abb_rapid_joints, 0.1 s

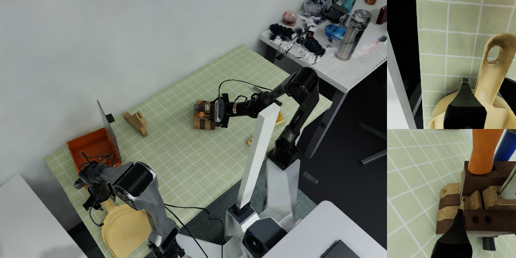R joints 14 85 -19 -12 -29 -35, 321 -195 95, 77 28 -58, 62 -56 55, 64. L joints 14 96 -50 -2 48 12, 265 372 52, 0 0 -100, 8 -100 0, 46. Camera -321 443 1147, 47 -39 -79, -64 -77 0
T_ROB_R: MoveAbsJ [13.8,85.5,-18.6,-12.5,-28.5,-35.0], vmax, fine, tool0;
T_ROB_R: g_MoveTo 63.9;
T_ROB_L: MoveAbsJ [14.3,95.9,-50.3,-1.5,48.1,12.3], vmax, fine, tool0;
T_ROB_L: g_MoveTo 46.1;

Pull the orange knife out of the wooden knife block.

T_ROB_R: MoveAbsJ [19.4,84.8,-22.7,-11.1,-27.7,-35.3], vmax, fine, tool0;
T_ROB_R: g_MoveTo 52.6;
T_ROB_L: g_MoveTo 46.5;
